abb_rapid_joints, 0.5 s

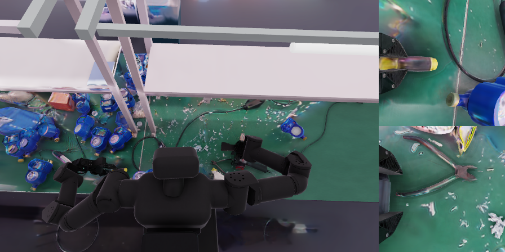R joints -52 -76 88 -116 -13 40 41, 323 -347 37, 1 10 -100, 99 -12 0, 61. L joints 29 49 15 -80 -5 -25 -72, 221 412 27, 8 -57 -81, -99 -14 -1, 20. Camera -130 -44 1355, 46 -1 -89, 2 -100 2
T_ROB_R: MoveAbsJ [-51.9,-76.1,88.2,-115.6,-12.8,40.0,41.0], vmax, fine, tool0;
T_ROB_R: g_MoveTo 60.6;
T_ROB_L: MoveAbsJ [29.0,49.3,14.8,-80.4,-5.1,-24.5,-71.7], vmax, fine, tool0;
T_ROB_L: g_MoveTo 20.2;

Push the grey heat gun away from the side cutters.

T_ROB_R: MoveAbsJ [-51.8,-77.0,88.4,-114.8,-12.5,39.5,41.2], vmax, fine, tool0;
T_ROB_R: g_MoveTo 60.4;
T_ROB_L: MoveAbsJ [27.9,49.3,13.9,-78.7,-5.3,-25.6,-71.6], vmax, fine, tool0;
T_ROB_L: g_MoveTo 0.0;
